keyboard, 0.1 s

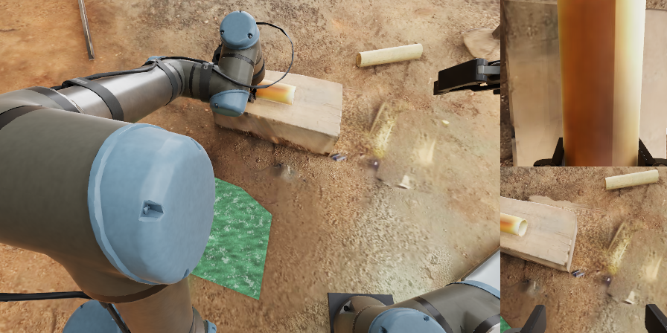R 331 334 285, 0 88 48, 100 0 0, 88. L 5 650 566, 10 93 36, 26 -37 89, 57. Camera 834, -2 91 42, 100 2 0

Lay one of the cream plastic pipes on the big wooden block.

L> f1 x39
